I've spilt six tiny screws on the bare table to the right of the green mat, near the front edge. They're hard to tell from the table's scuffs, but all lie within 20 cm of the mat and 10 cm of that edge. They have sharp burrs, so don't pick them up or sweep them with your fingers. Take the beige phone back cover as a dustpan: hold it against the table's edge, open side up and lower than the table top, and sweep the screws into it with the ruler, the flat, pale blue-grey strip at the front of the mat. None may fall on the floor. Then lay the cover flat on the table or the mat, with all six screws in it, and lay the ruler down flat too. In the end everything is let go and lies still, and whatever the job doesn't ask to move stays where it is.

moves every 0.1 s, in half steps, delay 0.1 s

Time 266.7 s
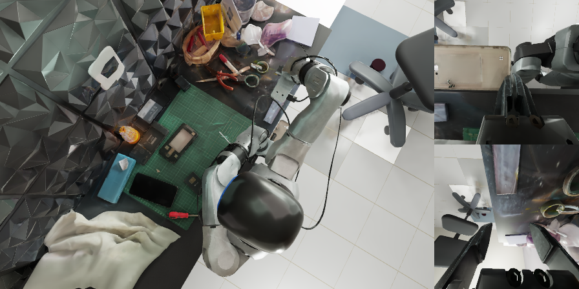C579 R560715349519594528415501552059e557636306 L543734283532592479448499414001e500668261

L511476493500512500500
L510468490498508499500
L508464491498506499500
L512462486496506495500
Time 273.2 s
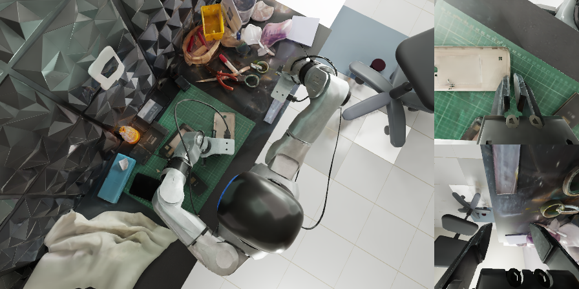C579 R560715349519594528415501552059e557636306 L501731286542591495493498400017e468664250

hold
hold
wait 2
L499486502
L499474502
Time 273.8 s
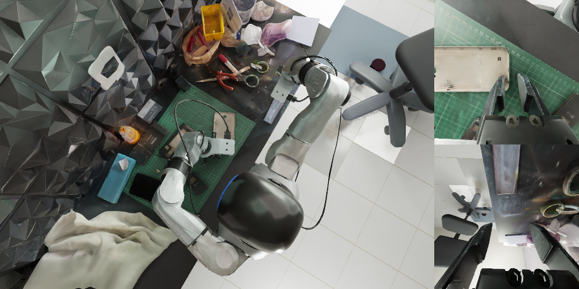C579 R560715349519594528415501552059e557636306 L500731286541591496493498400019e468663249

L502452501
L505438499
L507426500
L508422498
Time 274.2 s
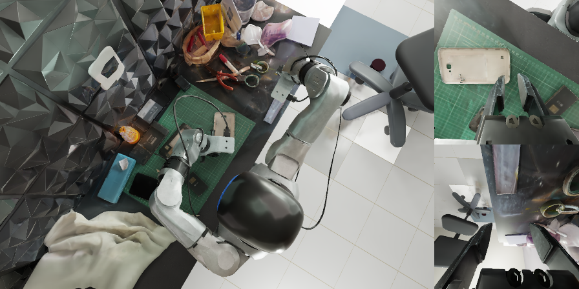C579 R560715349519594528415501552059e557636306 L499722287540592496493499400019e467658248

L508446498
L508474498
L507492500
L502494501
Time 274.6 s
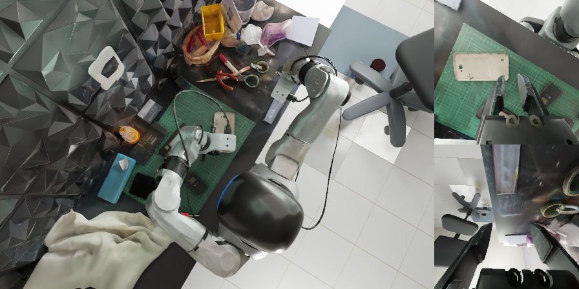C579 R560715349519594528415501552059e557636306 L500716286540591496493498400019e467653247

L502494501
L502494501
L502496501
hold
hold
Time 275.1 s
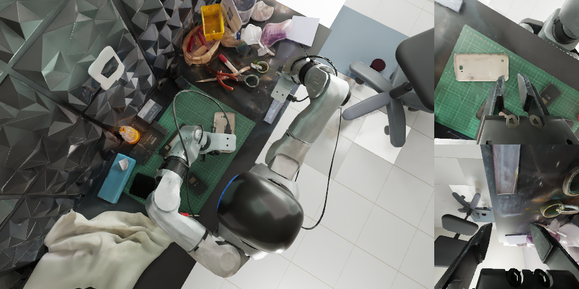C579 R560715349519594528415501552059e557636306 L500715286541591496493498400019e467653247

hold
hold
hold
hold
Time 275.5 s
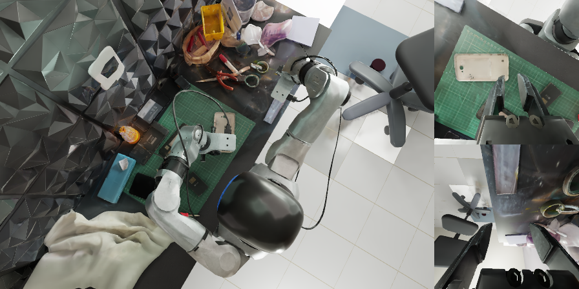C579 R560715349519594528415501552059e557636306 L500715286541591496493498400019e467653247

hold
hold
hold
hold
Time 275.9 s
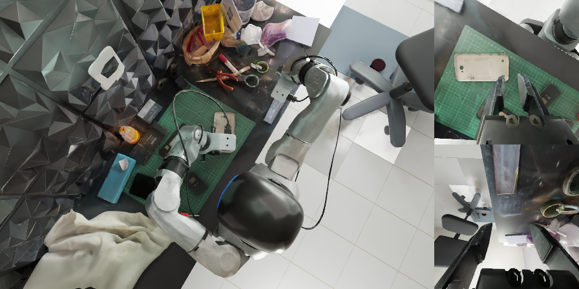C579 R560715349519594528415501552059e557636306 L500715286541591496493498400019e467653247

hold
hold
hold
hold
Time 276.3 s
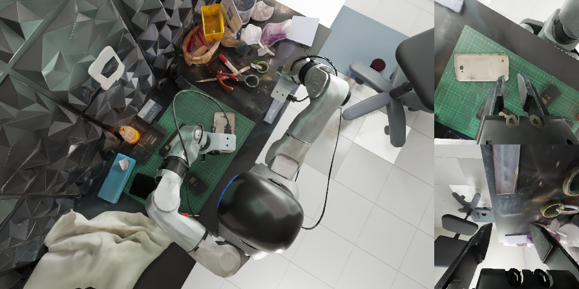C579 R560715349519594528415501552059e557636306 L500715286541591496493498400019e467653247

done
